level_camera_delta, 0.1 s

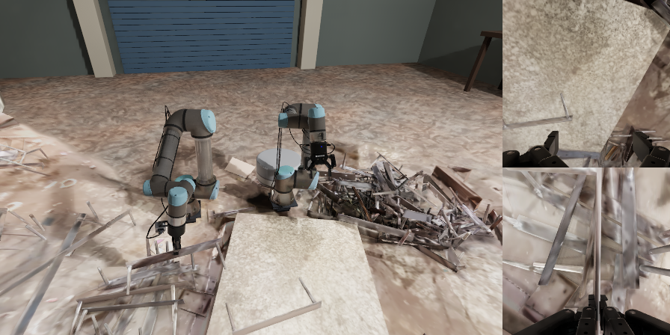R -342 983 861, -14 99 -10, -34 4 94, 6. L 324 720 1069, 8 88 -48, 99 -1 15, 87. Camera 1206, 0 53 85, 100 0 0

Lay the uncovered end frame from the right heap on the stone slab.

R606493543505500502494 L500500500500500500501
